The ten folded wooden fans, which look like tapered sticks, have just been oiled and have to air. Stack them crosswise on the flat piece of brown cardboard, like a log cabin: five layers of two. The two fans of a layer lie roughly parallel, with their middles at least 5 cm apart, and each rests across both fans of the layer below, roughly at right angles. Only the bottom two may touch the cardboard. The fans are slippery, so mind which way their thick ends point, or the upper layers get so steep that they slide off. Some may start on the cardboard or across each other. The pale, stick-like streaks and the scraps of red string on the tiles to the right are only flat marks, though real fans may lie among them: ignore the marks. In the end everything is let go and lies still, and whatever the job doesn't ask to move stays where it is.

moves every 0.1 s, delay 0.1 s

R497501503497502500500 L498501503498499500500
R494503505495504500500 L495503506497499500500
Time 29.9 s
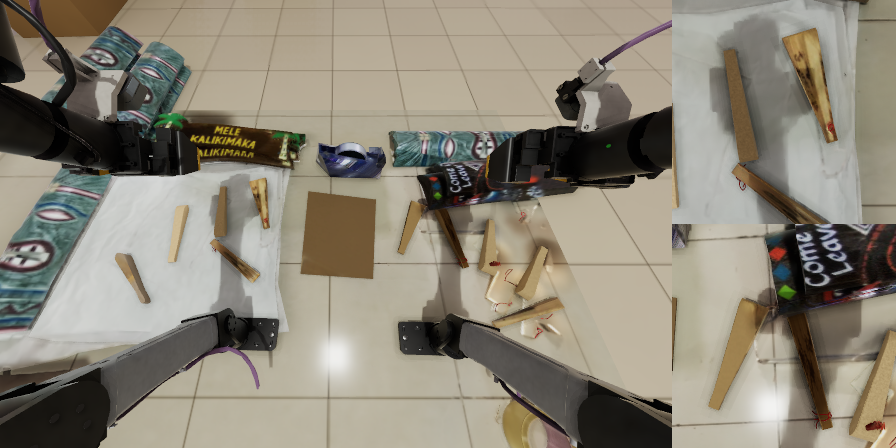C567 R576571305500589545600502495093 L427571310498588548600502501093

R482511516487514502495 L483511520490496500495
R472515524481524503495 L472517531485492500495
R466527529478531507494 L459530543480489500494
R468539526476536510494 L451542545476486500494
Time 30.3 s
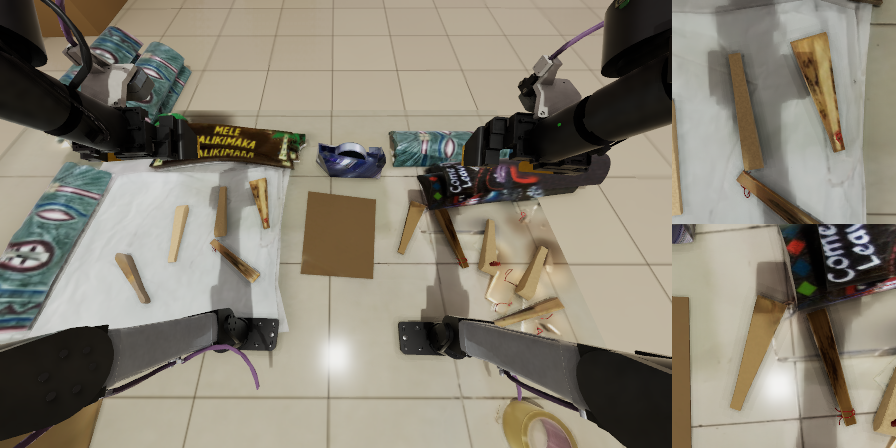C567 R568576314500594534599504488088 L422575320497592540600501504088

R480548511475532507494 L456550535475487499494
R489548502476525504494 L464553524476488498494
R496548494480516501494 L480553503477492497494
R499550490483510500494 L490550492478495496494
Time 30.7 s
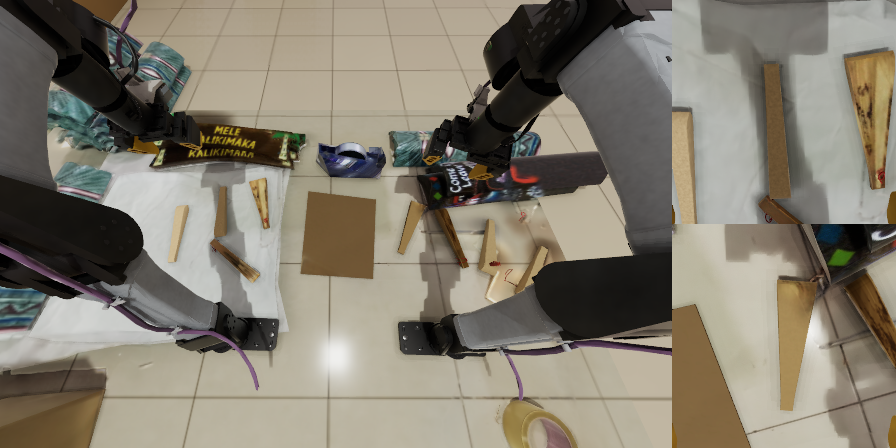C567 R560592321499599510593505462080 L409592337495598519599502515079

R499553490488506500494 L496548486482496497494
R499552497494503500494 L497551485485497497494
R499542501498502500494 L497547487489497498494
R499532504501502500494 L494538496495498500494
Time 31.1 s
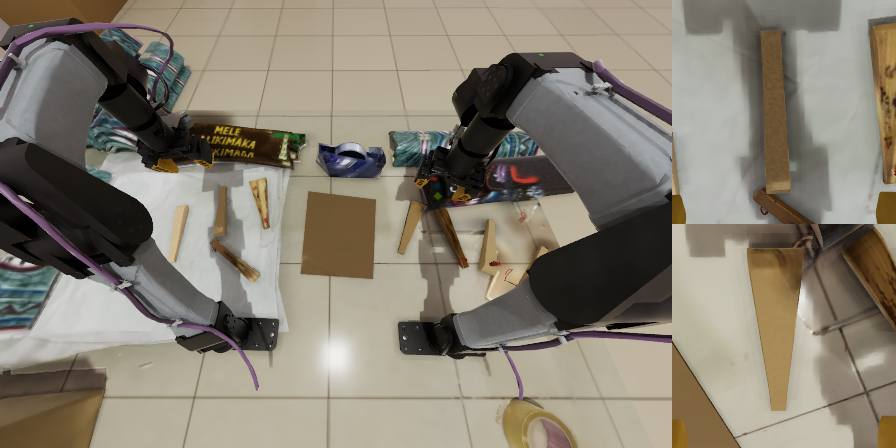C567 R560609317499600496591499458071 L409607334499600501599500517070

R499518506502502500494 L493524500499498501494
R499511503501502500494 L493515501500498502494
R499505501 L494507499499498502494
R499503498 L494504497499498501494
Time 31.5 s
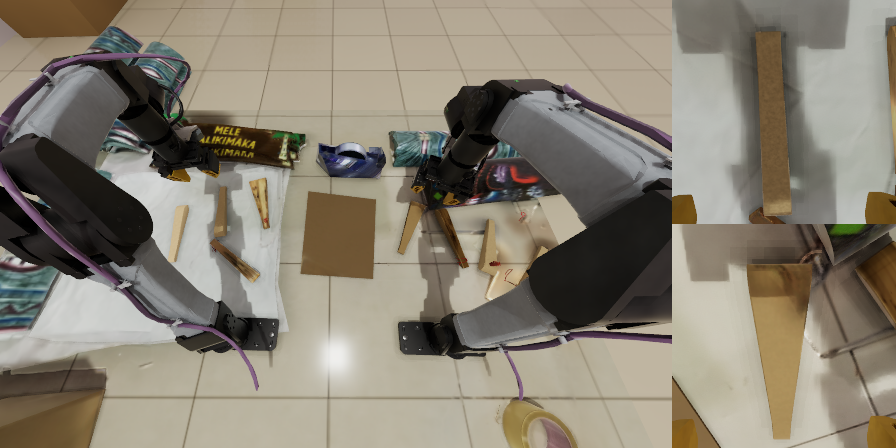C567 R560615319499600499591500458063 L409615335499600501599500517061

R499503496 L495503495498498501494
R499502495498502500500 L495503494497498501494
R499502495 L496503493497498501495
R499502495 L496503493497498500500
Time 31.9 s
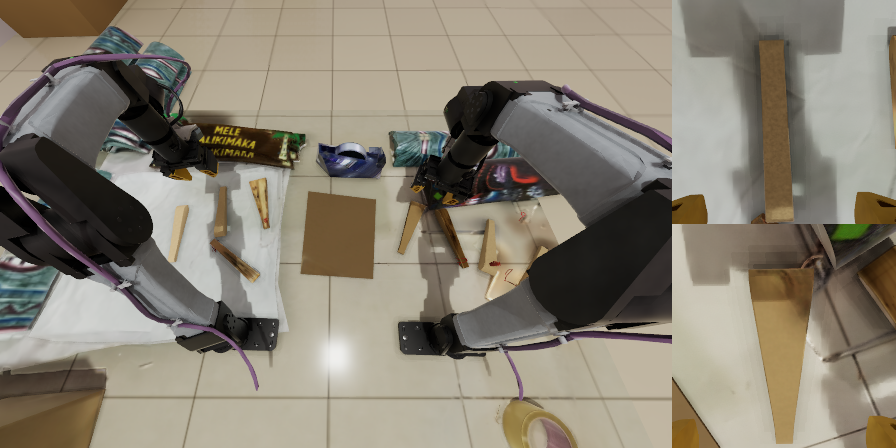C567 R560615319499600499590500457063 L408615336499600502599501517053

R499501497 L498503494497499500500
R499500497 L499501496
R500499498 L501501497
R500499498 L501500497
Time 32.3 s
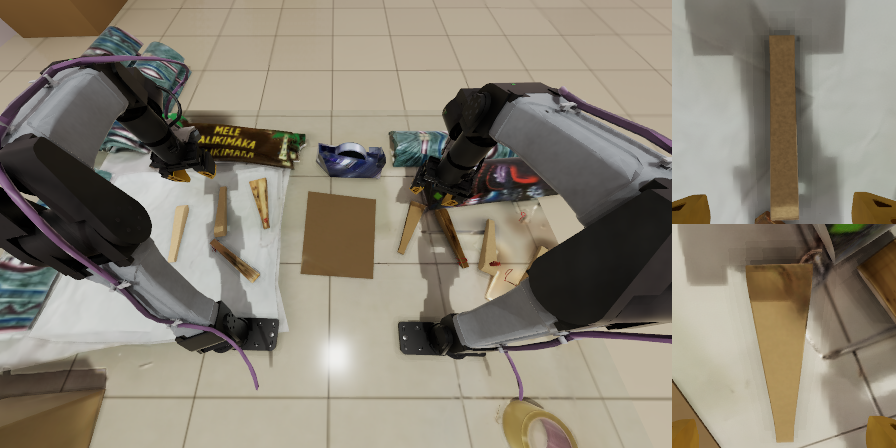C567 R560616319499600498590500456063 L407615335498600501598502518052

L502500497
L502500497
L502501497
L502500498
L501500498
hold
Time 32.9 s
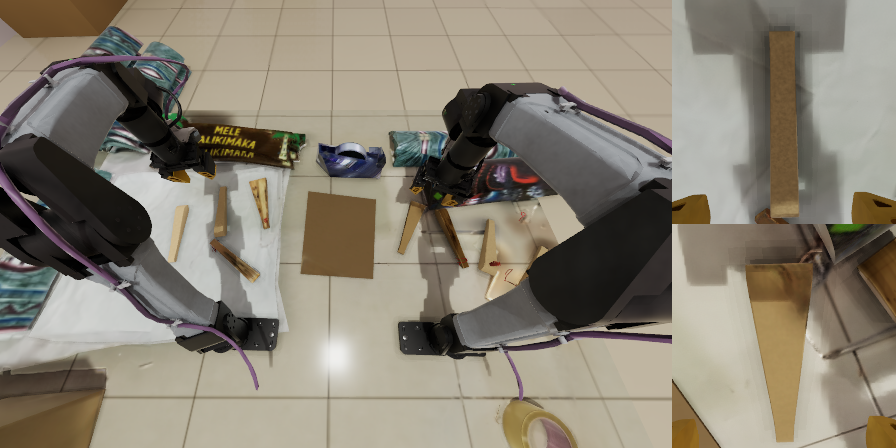C567 R560616319499600498590500456063 L407615334498600500598502518052

hold
hold
hold
hold
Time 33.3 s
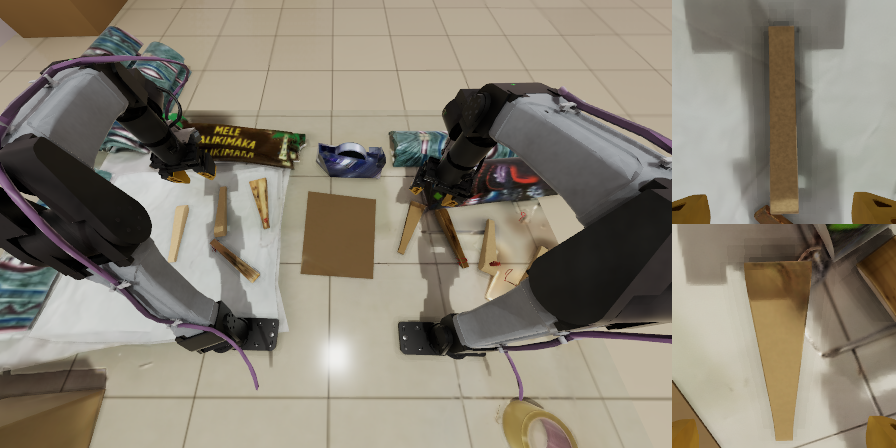C567 R560616318499600498590500456063 L407615334498600499598502518052

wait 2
R499511506503500500500
R498523512507500500500
R494538508507499500500
R491544506509499500500
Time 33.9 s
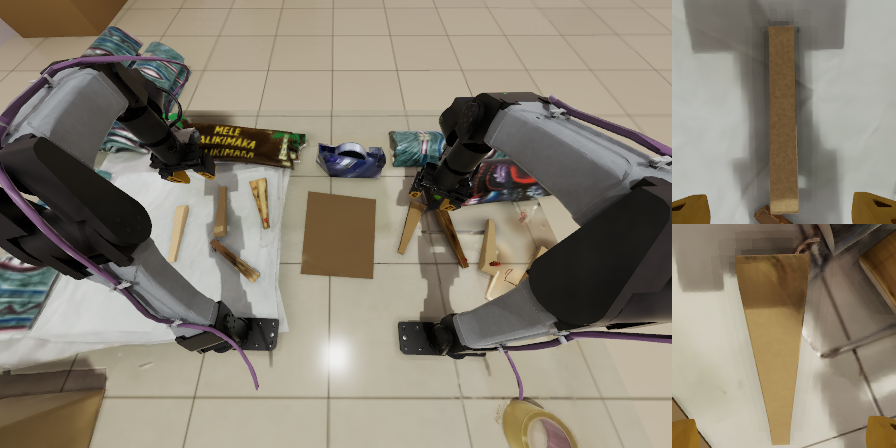C567 R560623316499600495590498456063 L407615334498600499598502518052

R490541503508500500500
R491535503509500500500
R495525509509501500500
R497520511509501500500
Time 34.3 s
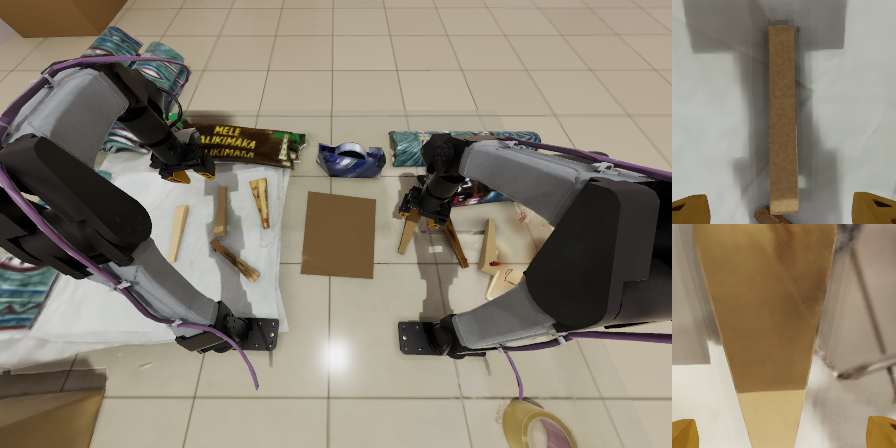C567 R557636311500600492591497458063 L407615334498600499598502518052

R499514514508502500500
R500513512506502500500
R500512509505501500495
R500513506503501500495
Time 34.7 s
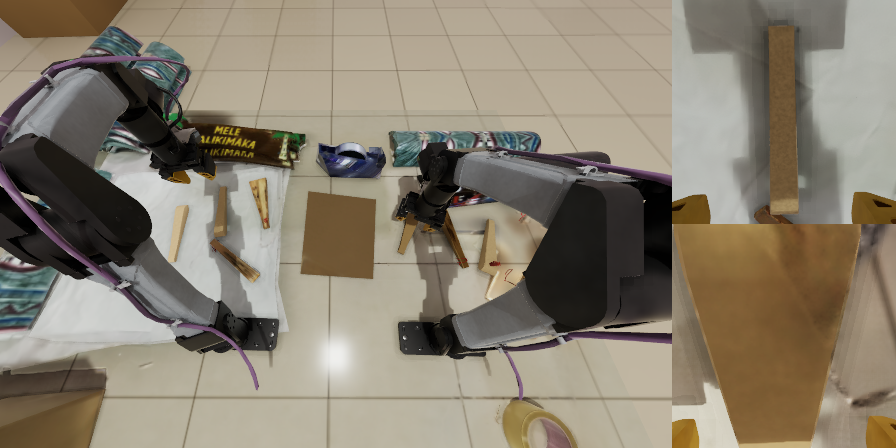C567 R557640311499600495591499458062 L407615334498600499598502518052

R500511505502501500494
R500508507502501500494
R500507507502501500494
R500507506502501500494
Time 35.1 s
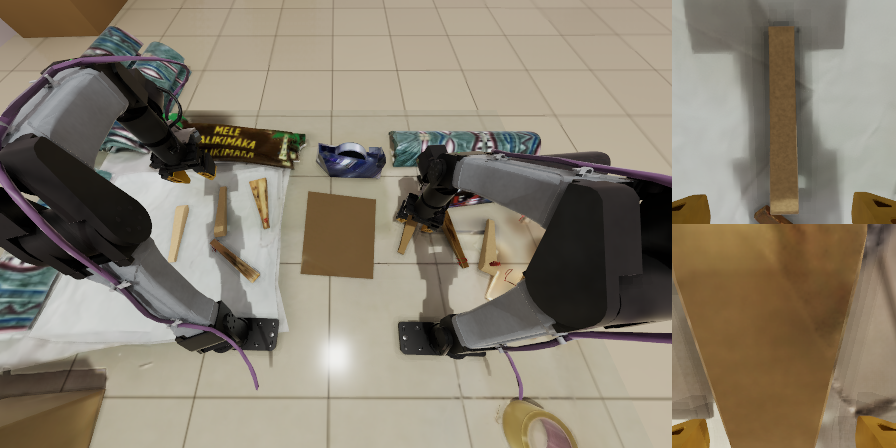C567 R557642311499600496591499458053 L407615334498600499598502518052

R500507506502501500494
R500507506502501500494
R500507505501501500495
R500505503
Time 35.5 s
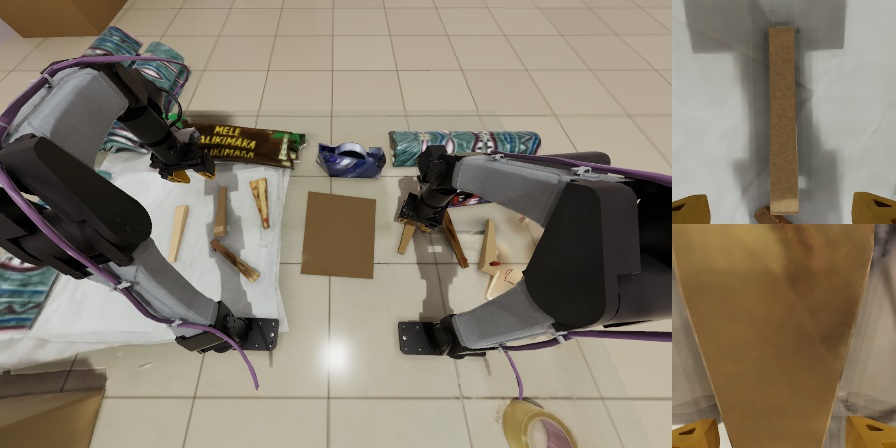C567 R557643312499600497591499458045 L407615334498600499598502518052

R500503501
R501500501
hold
hold
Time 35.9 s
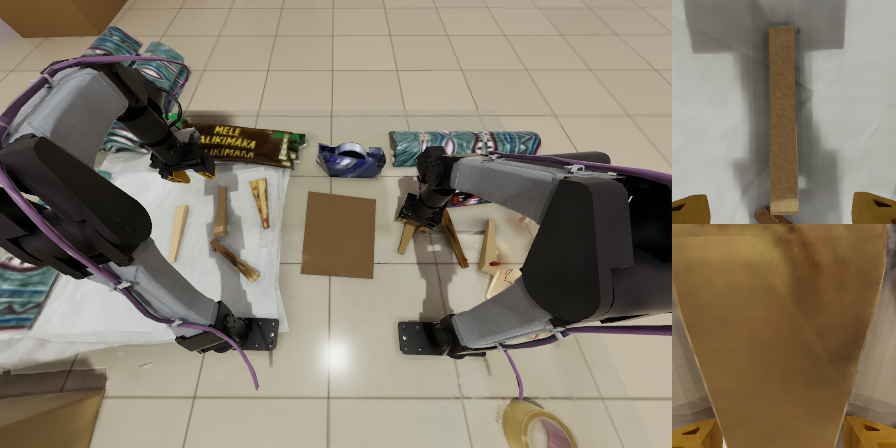C567 R557644312499600497590500457044 L407615334498600499598502518052

R501499500500500500495 L498512506504500501500
R500499500500500500495 L496524512508500503500
R500499500500500500494 L498540499508500502500
R500499500500500500494 L501545487508500503500
R500495500500500500494 L502537480509500503500
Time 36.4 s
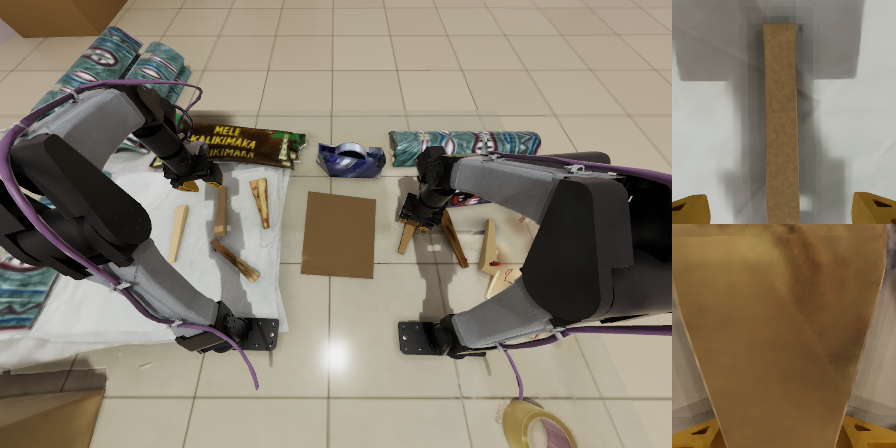C567 R557644312499600497590500457037 L408627331499600496598501518052

R500490500500500500494 L500526483510500503500
R500476500500500500495 L497517494511500503500
R500461500500500500495 L496515500509501503500
R492457499500500500507 L496511505508501503500
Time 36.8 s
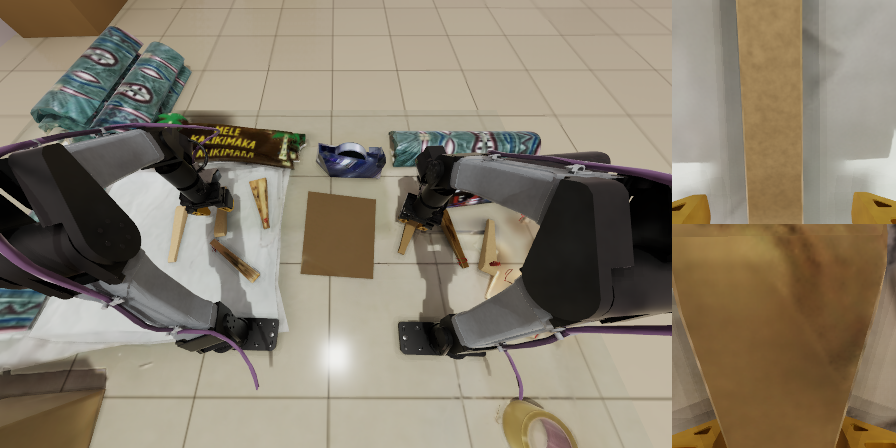C567 R557643312499600496590499457036 L410639321500600494598501519052

R485458497502501500500 L496508505507501502500
R465468488501503500500 L497507504505501502495
R448477482501504500500 L498507501504501501495
R432482480501507500500 L498506499503501501494
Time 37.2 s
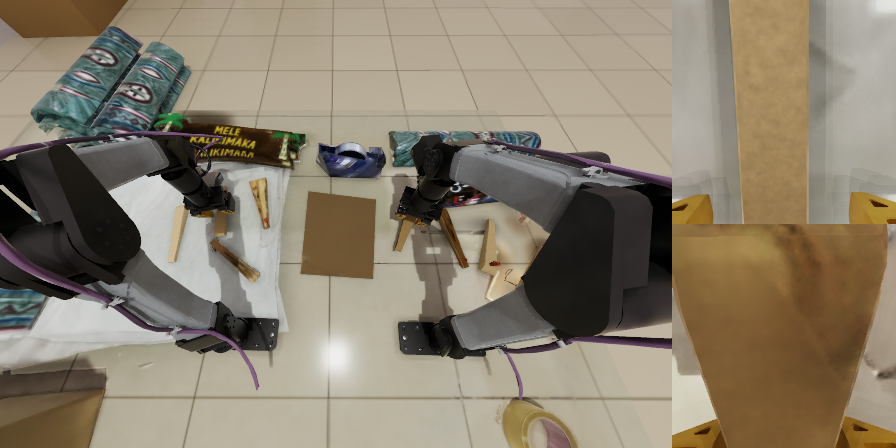C567 R550636311500600496590499457036 L410642321499600497598501519049

R425483480502509500500 L499505499502501501494
R427485483503512501500 L498503500502501501494
R430488487504513501500 L498502500503501501494
R448498492502513501500 L498502500503501501494
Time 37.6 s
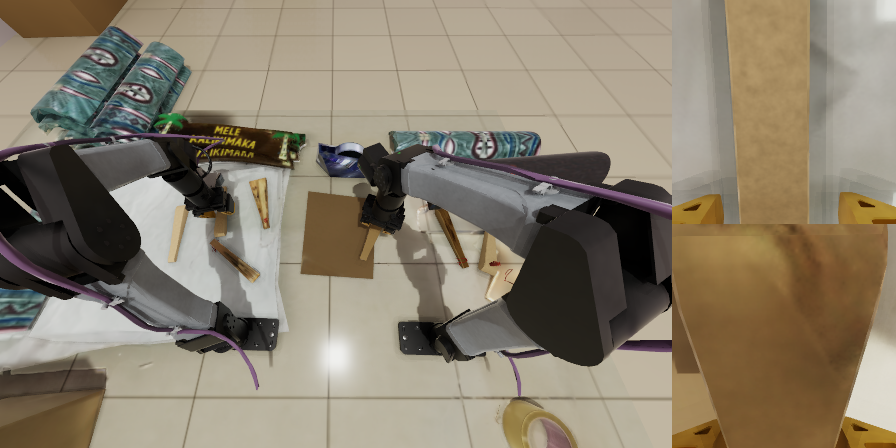C567 R522633304499600498590500456036 L410643321499600497598502519039

R462508495501512500500 L498502500502501501494
R481513500501509500500 L498500500502500500495
R490513505502507501500 L498498501
R495510506503504501500 L499498501
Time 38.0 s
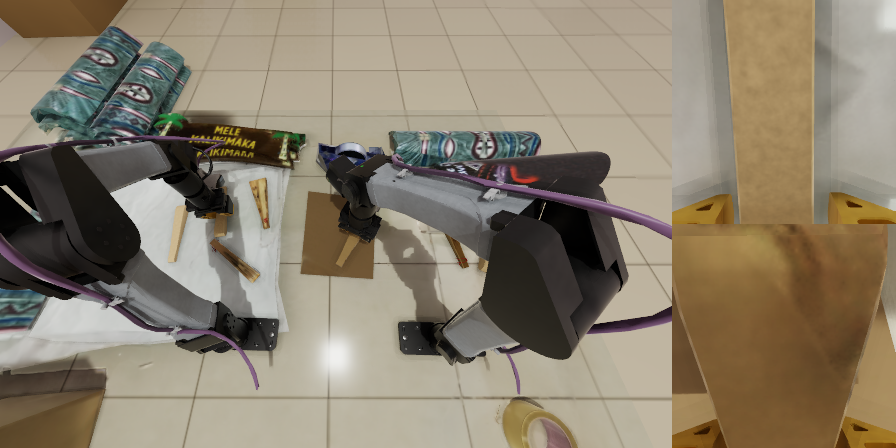C567 R513637301501600497586498450036 L410644321499600497598502518033

R498512503 L500498501
R500512500 L500498501
R501510499500501499500
R501508500
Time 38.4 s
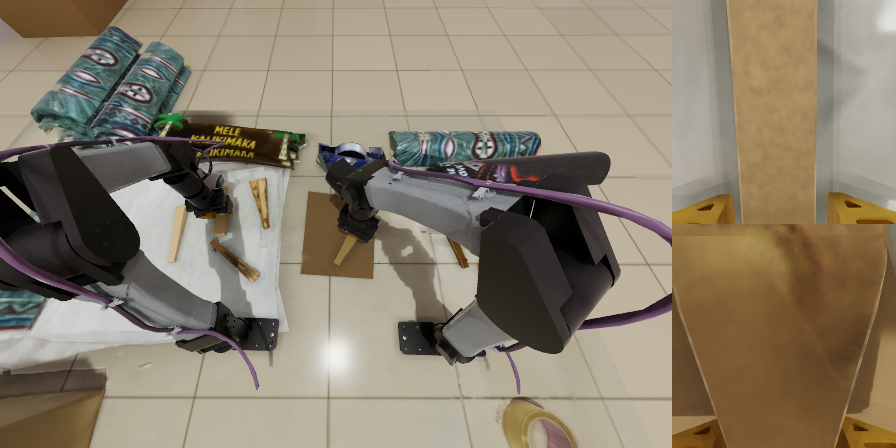C567 R513640302500600498585499447036 L410644321499600498598502518032

R501506499
R501505499
R501504499
R501502500
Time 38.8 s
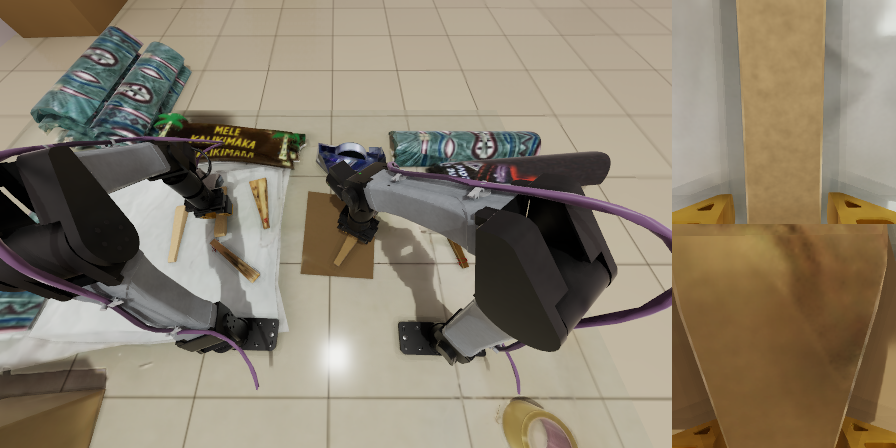C567 R513641302500600498585499447036 L409644321498600499598502519032

R501502500
R501502499
R501502499
R501502499
hold
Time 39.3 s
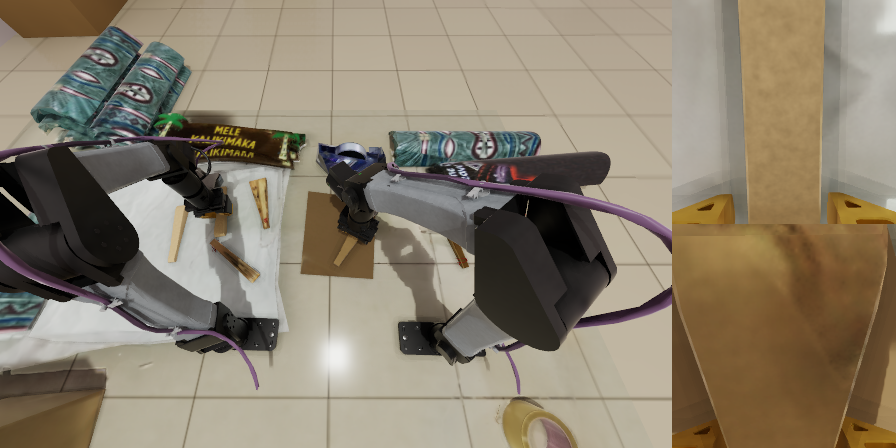C567 R513642302500600498585499447036 L409644321498600499598502519032

hold
hold
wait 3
R501500501499500499524 L501500500500500500495
R500499500499500499524 L501500500500500500495
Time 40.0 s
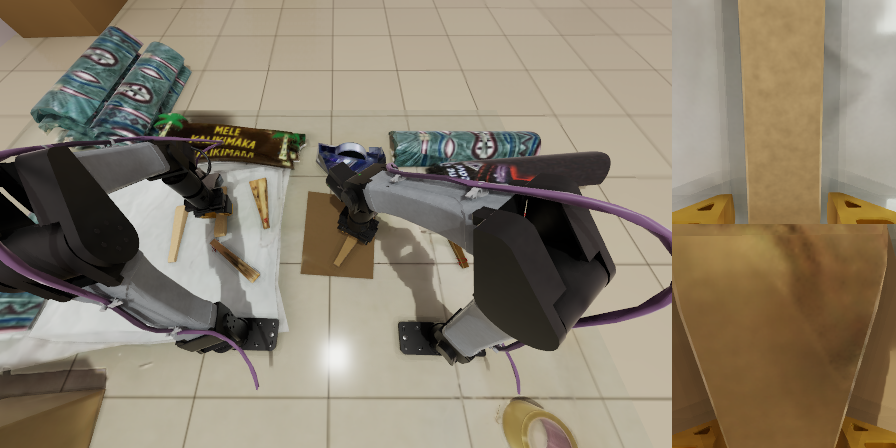C567 R513642302500600498585499447041 L409644321498600499598502519031

R500494500499500500514 L501499500500500500494
R500487501 L501499500500500500494
R500468501 L501494500500500500494
R500449501 L501490500500500500494
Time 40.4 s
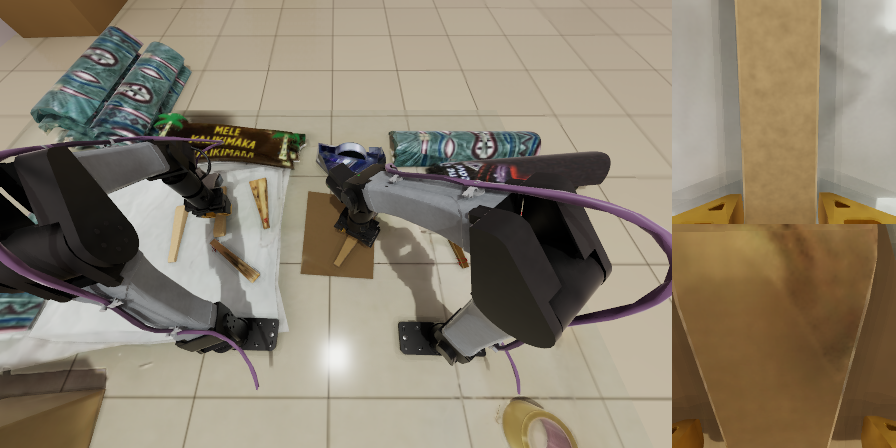C567 R513642301501600497585497447059 L409644321498600499598502519025

R509434500 L501475499500501500495
R521425496 L501461499499501500495
R547430488500501500500 L512461498499503500507
R568439485499501500500 L522469496498506500500
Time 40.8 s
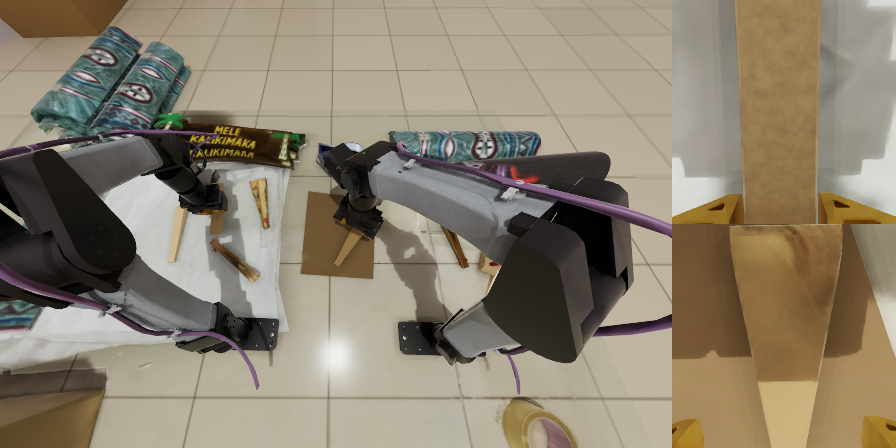C567 R514628303500600498584499446059 L409637322497600502598502519025

R585459480498501499500 L547485487496512499500
R592478475497499499500 L566495485495517499500
R592490472496498498495 L581500481495520499500
R589493476497496499495 L586502480495520500500
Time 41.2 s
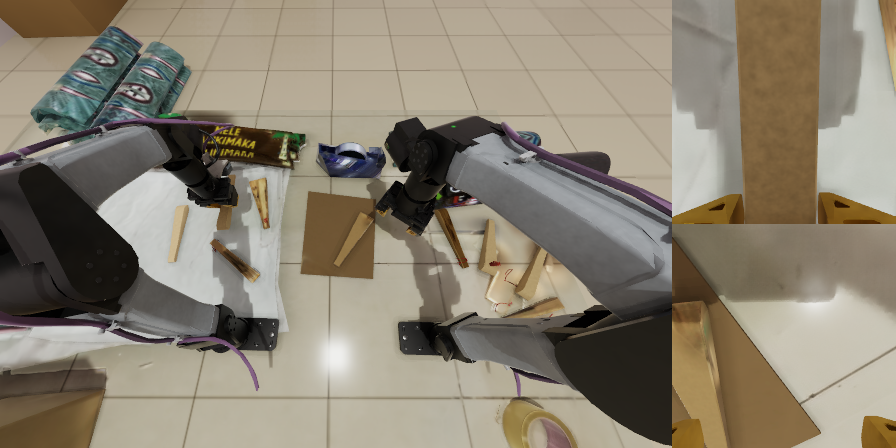C567 R540616300500600499578500438059 L424631321497600504600502503025

R585492479499494500494 L586502481496520500500
R585492480500493500500 L585502482496519501500
R584492479501492500500 L584502482496519501500
R583492479501491501500 L583502483497518501500
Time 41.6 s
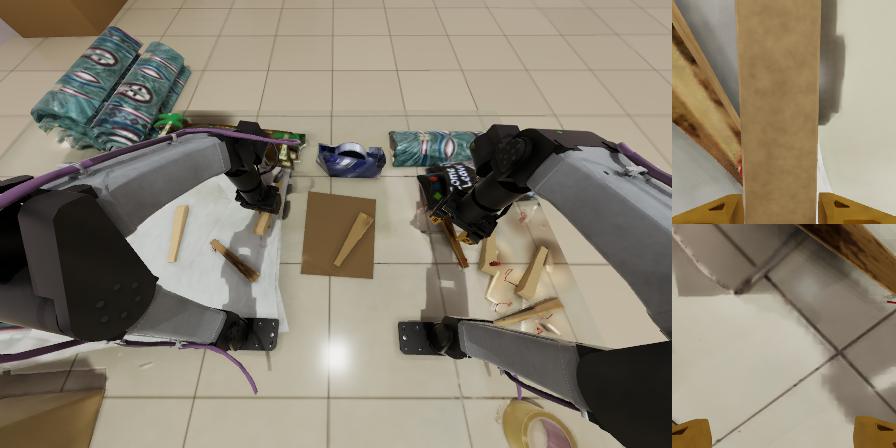C567 R574616295499600497573498432053 L458631316499600503596502472025

R581492480501491501500 L579503486497517501500
R581492483501491500500 L578506491497516502500
R581492489501490500500 L562515494497512502500
R583492490501491500500 L548522496497509502500
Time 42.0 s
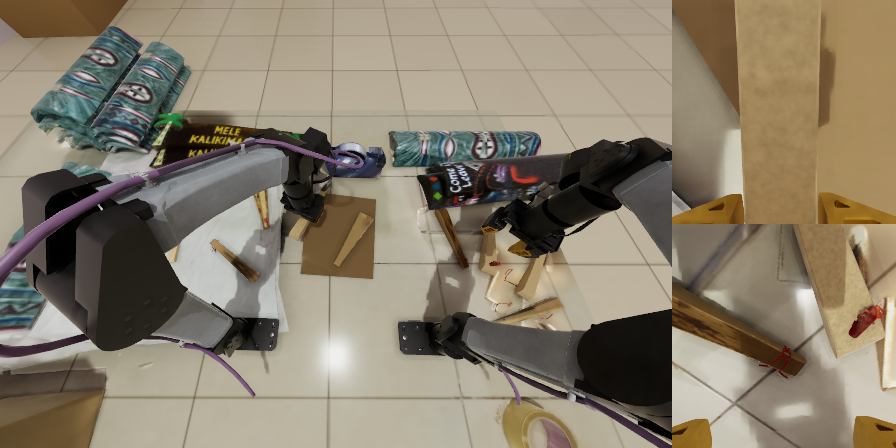C567 R599616288498600497571499429053 L482630312501600505588502453025

R584492490502492500500 L525527498497504502500
R583492489502493500500 L513528503
R571492489501493500500 L507525505
R559492490501493501500 L504525503
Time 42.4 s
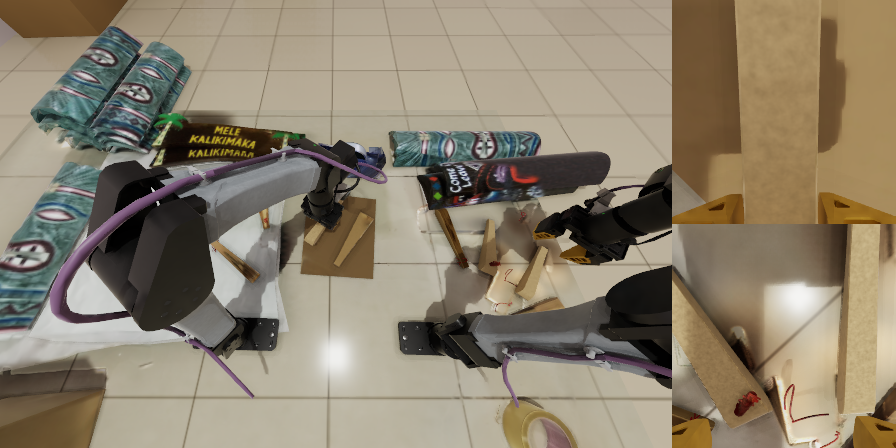C567 R628617285499600498570499428053 L491634310500600503585502447025

R536492493500493502500 L501526500498499502500
R518492494500494502500 L500525499497499503500
R504493495500495502500 L500523499497499503500
R499492496501496502500 L499521498497499503500
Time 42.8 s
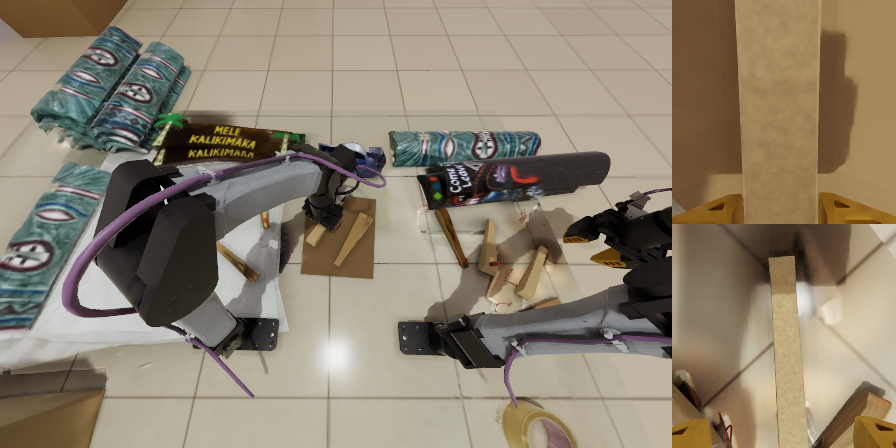C567 R641617283499600498571499430053 L491638310500600503585502447025

R500492498501497501500 L499519498497499502500
R501492498501497501500 L499517498498499502500
R501492498501497501500 L499516498498499502500
R501493498 L500515499498500502500
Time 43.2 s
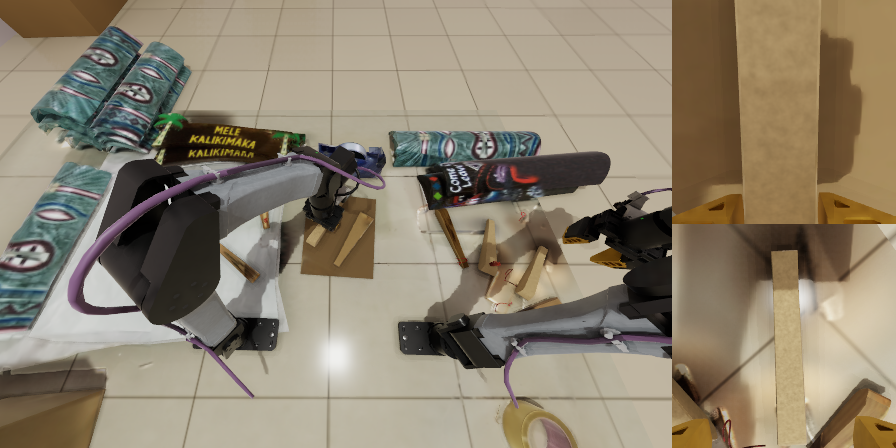C567 R641616283499600497573499431053 L491639310500600503585502447025

R500495498 L500514499498500502500
R499498499 L500514499498499502500
L500512499498499502500
L500508499
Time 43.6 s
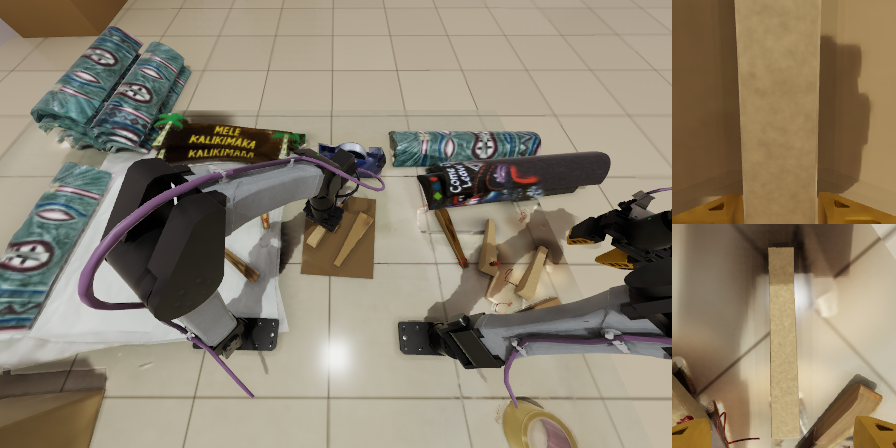C567 R641615282498600497574499433053 L491642310499600501585502448025

L500504499
hold
hold
hold
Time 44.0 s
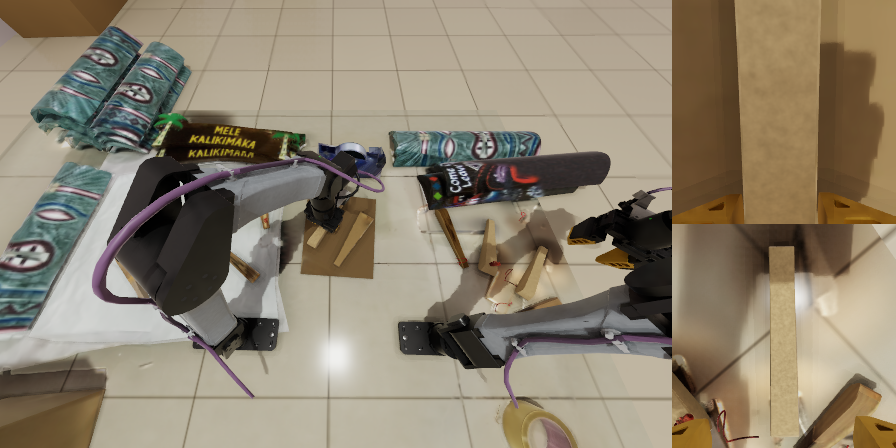C567 R641615282498600497574499433053 L491642310498600501586502448025

R505512503503501497500 L500500500500501501525
R511524505505501493500 L500500500500501501525
R502541495505500493500 L500495500500501500514
R494548486505500493500 L499489500
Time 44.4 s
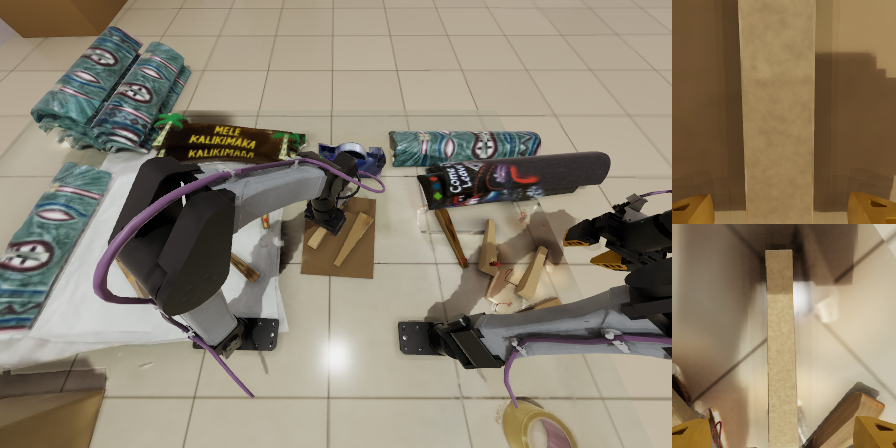C567 R641623281497600497574500433053 L491643310498600501585502448049

R488540482505499493500 L499471500
R491528484506499491500 L499453500
R499518494507499491500 L490436501500499500500
R502515499506499492500 L481426499500497500500
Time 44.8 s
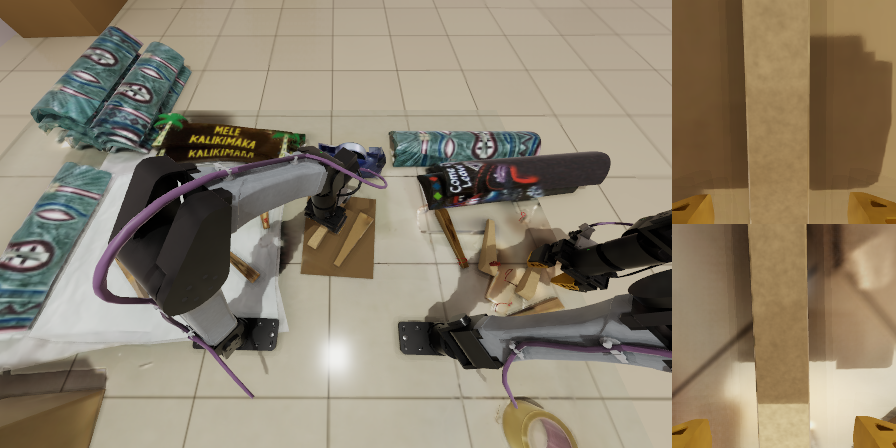C567 R633637273494600495573501432053 L492638311498600501585502448049

R505512504505499493500 L455429496499494500500
R503511504504499494500 L432437495498490501500
R501509503503499496495 L413456494497488502500
R498509501502499498495 L408472493497488502500
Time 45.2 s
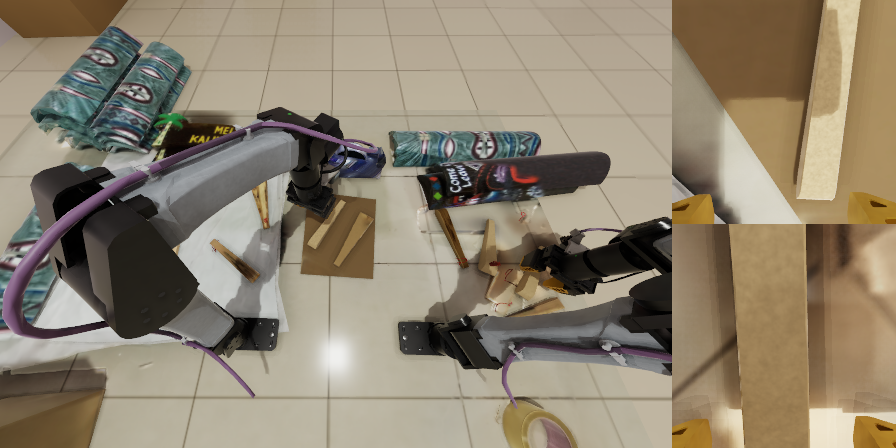C567 R633642272496600497574500432052 L480621314500600503590502456049

R498507501502499498494 L407485489497489502500
R498506501502499499494 L408491489497490501500
R498505501502499499494 L410491492498491500500
R498504502502500499494 L413489493499492500500
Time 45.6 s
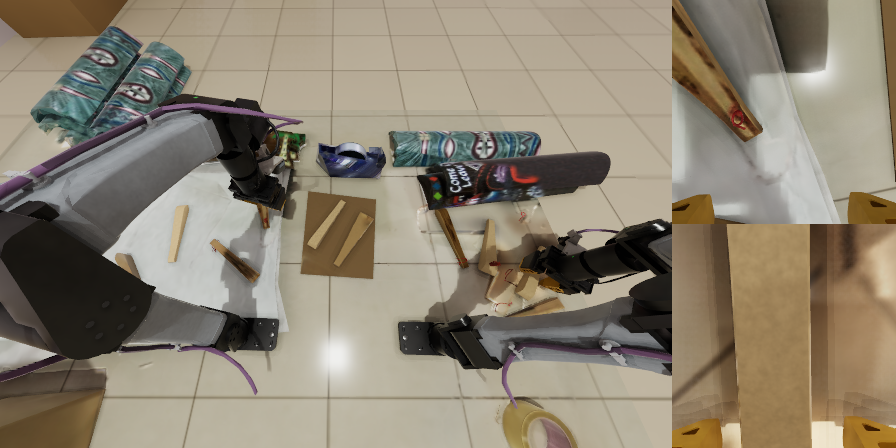C567 R633643272497600497574500433043 L450618315498600501597502474049

R498504501502500499494 L414489493500492500500
R498504501501500499494 L415489493500493500500
R499503501501500499495 L416489495500493500500
L416490499499493500500
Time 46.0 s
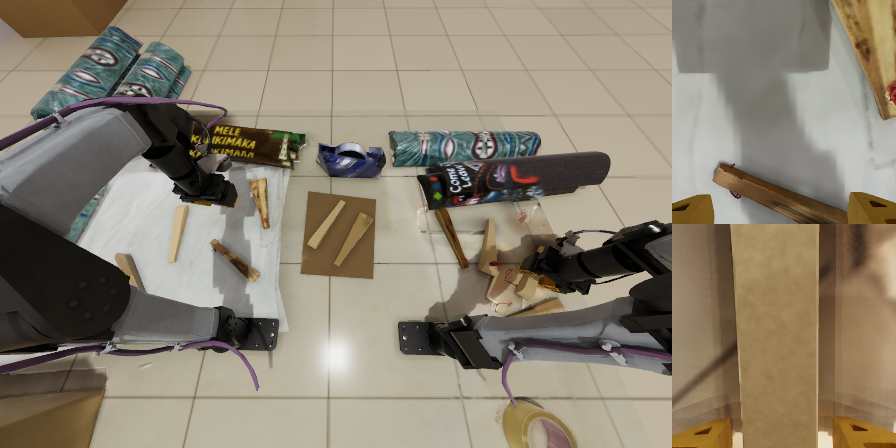C567 R632644272497600497574501433035 L421617315498600501600502491049

L416493499498492500500
L417494497498492500500
L429493495498493499500
R500498501 L441492494498495499500
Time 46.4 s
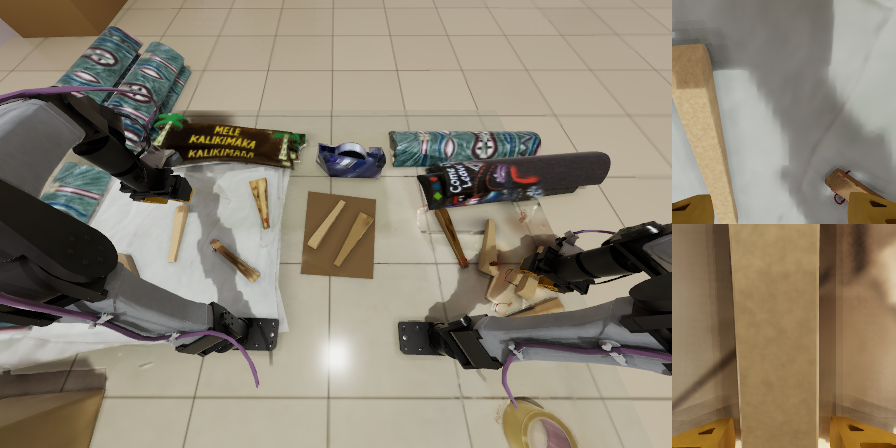C567 R632644272497600498574500433034 L392617318497600502600502506049

L464492492497498499500
L481493491497500498500
L494493489497501498500
L498493490497501498500
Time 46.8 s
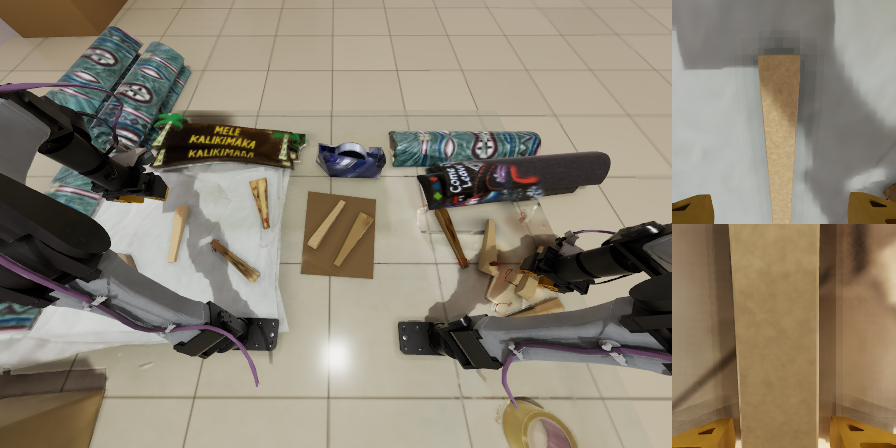C567 R632644272497600498574500433034 L379617319497600502599503511049

L498493490498501499500
L497493491
L497493492
L497493492
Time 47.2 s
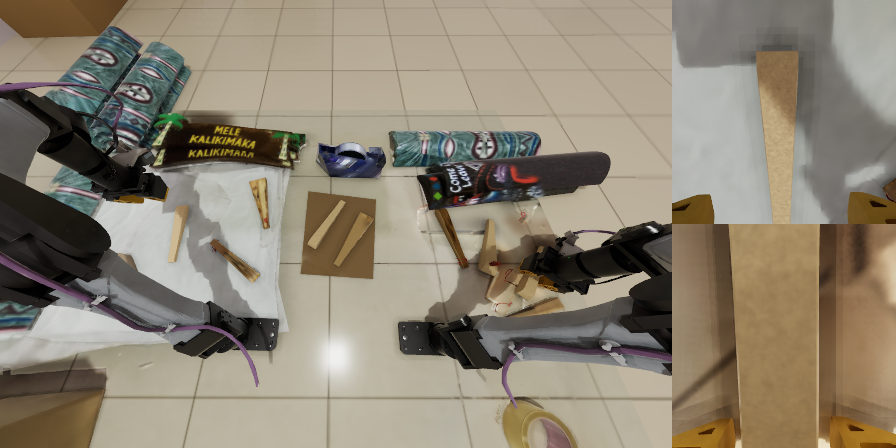C567 R632644272497600498574500433034 L380617318498600501599502510049

L497494493
L498495495
L500497497
L501498499
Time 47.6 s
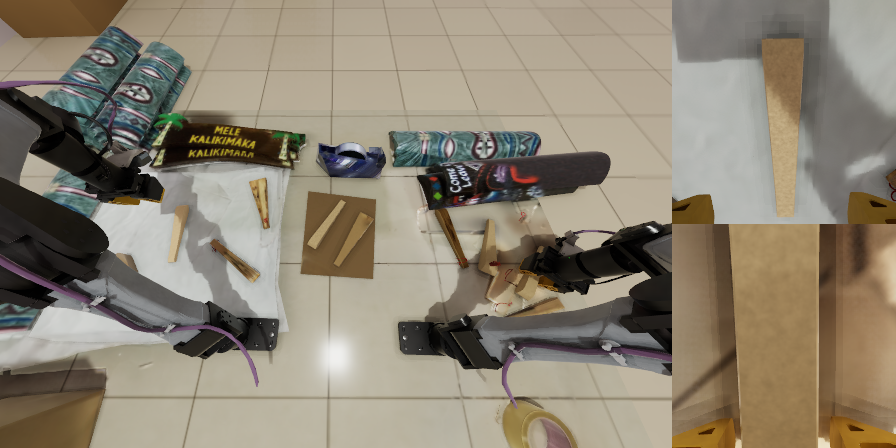C567 R632644272498600498574500433034 L379615317499600500600501510049

hold
hold
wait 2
R500500499500500500495 L495511505503500502500
R499500499500500500495 L490522509506500505500
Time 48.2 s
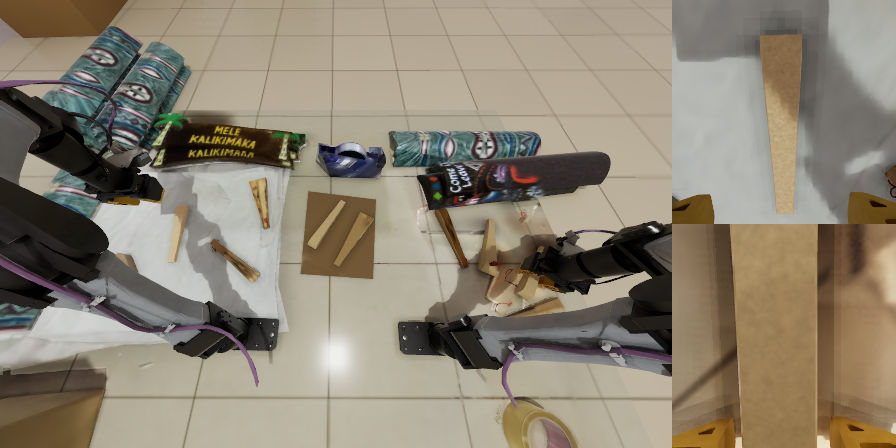C567 R633644272498600498574500433033 L379615316499600500600501510049

R499500500500500500494 L491539501506500505500
R500500500500500500494 L492548493506500505500
R500495500500500500494 L494542489506499505500
R500491500500500500494 L493534490507500506500
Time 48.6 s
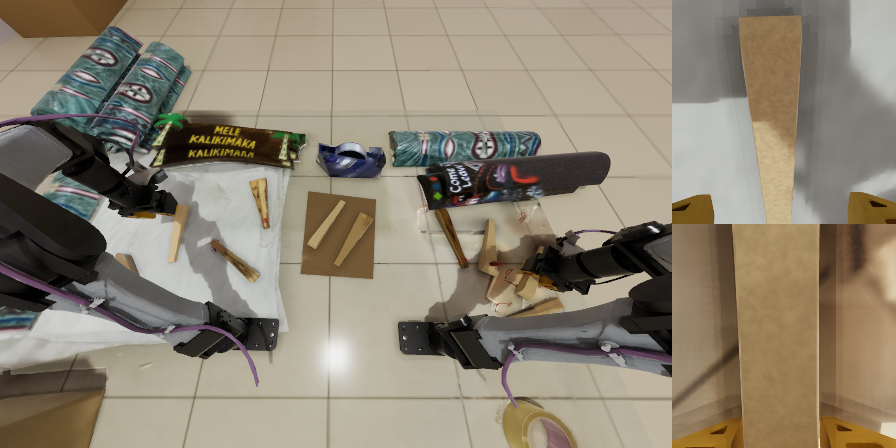C567 R632644272498600498574500433025 L380630312502600496599499510049

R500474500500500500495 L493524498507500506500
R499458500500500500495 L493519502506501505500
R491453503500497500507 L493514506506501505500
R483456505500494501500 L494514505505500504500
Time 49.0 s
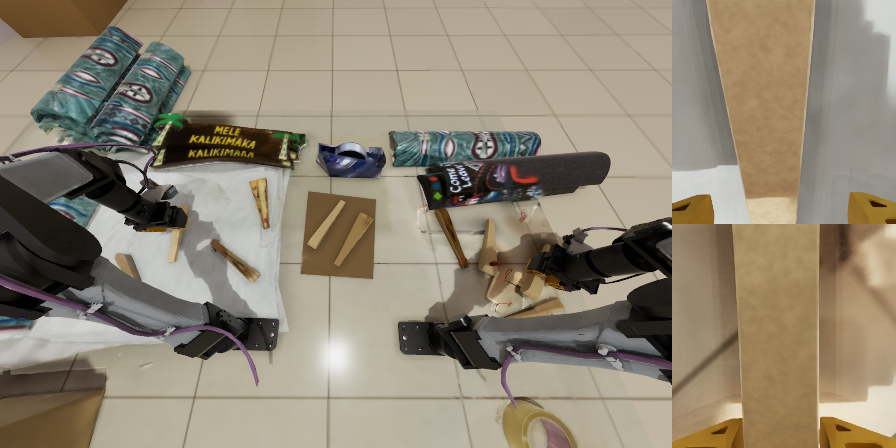C567 R633637272500600499574500433025 L381639308501600497599499510049

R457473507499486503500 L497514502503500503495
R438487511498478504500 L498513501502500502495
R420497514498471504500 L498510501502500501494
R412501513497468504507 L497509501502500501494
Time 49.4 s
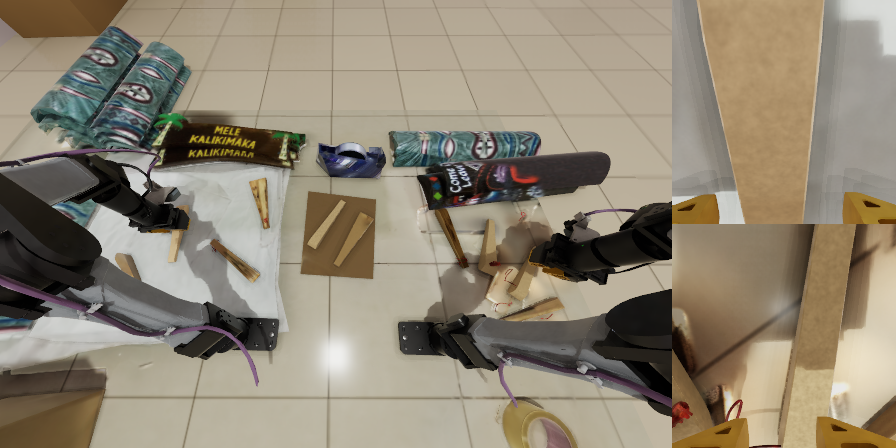C567 R621628277503600501583499445023 L381641308500600498600500510044

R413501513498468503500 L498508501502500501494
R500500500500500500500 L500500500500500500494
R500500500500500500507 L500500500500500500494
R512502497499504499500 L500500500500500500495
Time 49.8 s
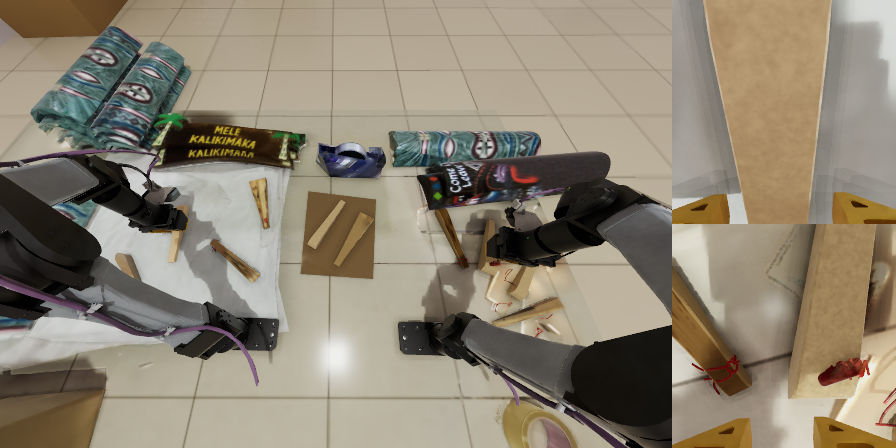C567 R602627282501600503594500467020 L380641308500600499600501510035

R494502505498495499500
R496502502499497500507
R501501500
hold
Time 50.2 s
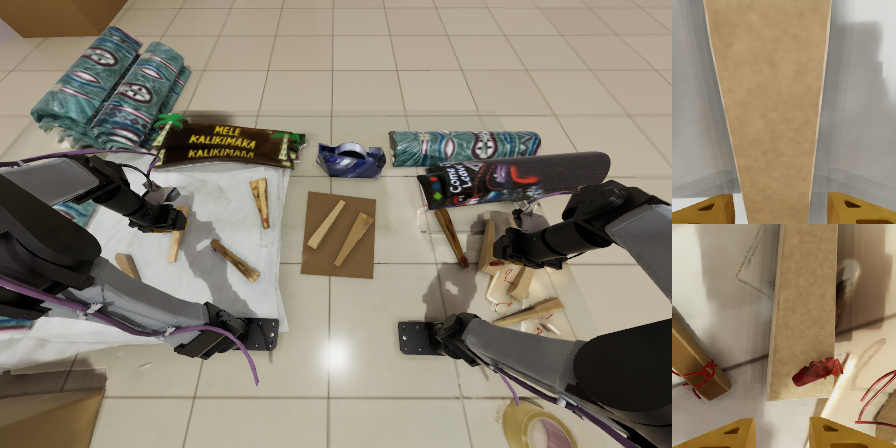C567 R603627282501600503594500467016 L380641308500600499600501510032

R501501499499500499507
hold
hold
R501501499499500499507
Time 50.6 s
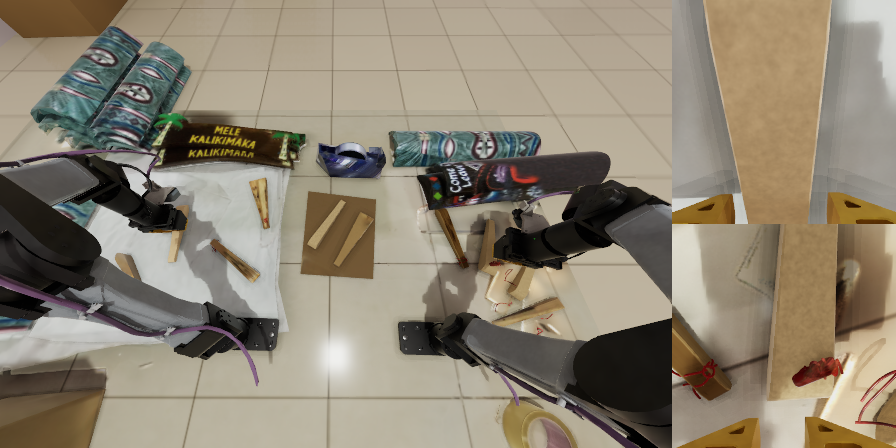C567 R603627282501600503594500467013 L380641308500600499600501510032

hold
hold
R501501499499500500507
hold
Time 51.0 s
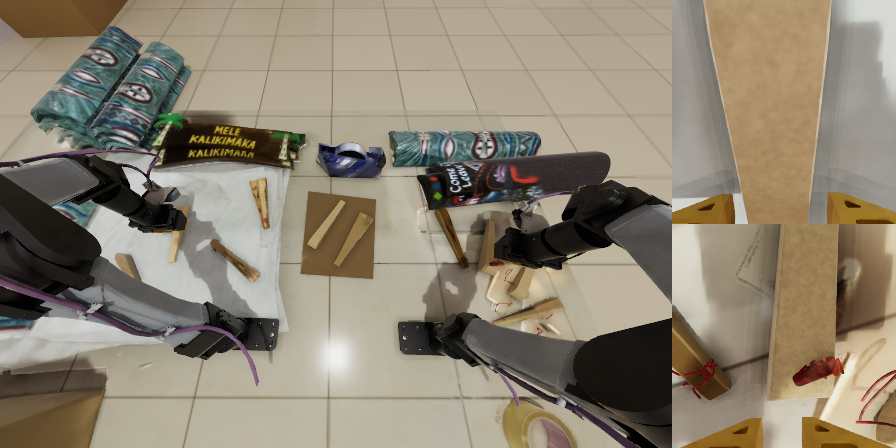C567 R603627282501600503594500467011 L380641308500600499600501510032

hold
R501501500499500500507
hold
hold
